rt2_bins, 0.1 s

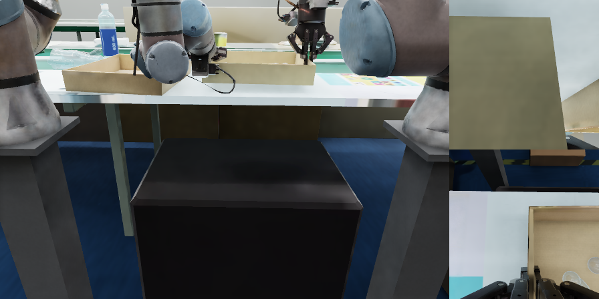R 424 -223 61, -16 0 -99, 0 100 0, 9. L 474 74 62, 90 -3 -43, 3 100 0, 9. Camera -528 1 217, 91 1 -41, 2 -100 1

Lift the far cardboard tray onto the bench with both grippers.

0 129 128 127 128 128 128 255 129 128 127 128 128 128 255
